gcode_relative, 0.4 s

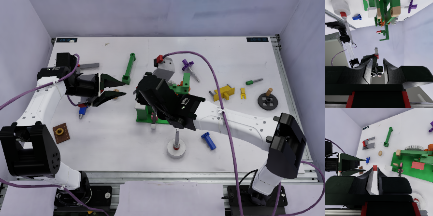R 304 95 260, 83 38 -40, 14 -85 -51, 11. L 309 160 245, 16 -83 -54, 98 9 16, 32. Camera -155 3 955, 48 2 -88, 0 -100 -2

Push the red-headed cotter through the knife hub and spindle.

T1 G91 G1 X0.0 Y0.0 Z0.0 A0.0 B0.0 C0.0 S0.0
T2 G91 G1 X1.0 Y1.0 Z0.7 A0.1 B-0.4 C0.3 S31.6
